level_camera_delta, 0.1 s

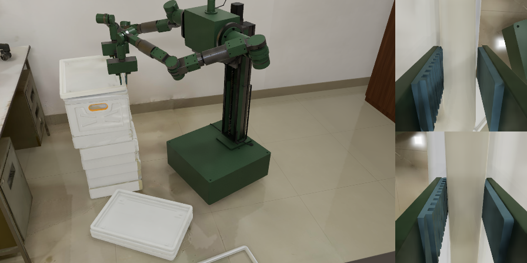R -489 869 1980, -2 100 -1, -95 -2 -32, 23. L -411 861 1747, -10 97 24, 95 2 32, 23. Base. Head -8 49. Camera 1666, 0 56 83, 100 0 0

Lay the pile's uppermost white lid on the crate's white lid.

R500500500500500500477 L500500500500500500477 B500500489 E500499
